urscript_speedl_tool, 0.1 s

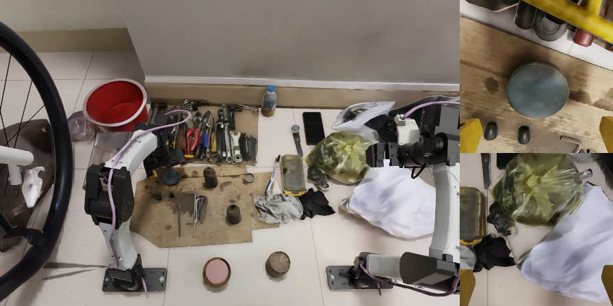R 441 690 390, -3 89 45, 100 2 4, 94. L -241 918 471, 0 100 1, 92 0 39, 91. Camera 994, -1 86 51, 100 1 0

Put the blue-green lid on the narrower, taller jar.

speedl(in_tool([0.000, 0.000, 0.000, 0.00, 0.00, 0.00]), a=5) # right
rq_move(0) # right
speedl(in_tool([-0.002, -0.004, 0.094, 0.02, -0.03, 0.00]), a=5) # left
rq_move(7) # left
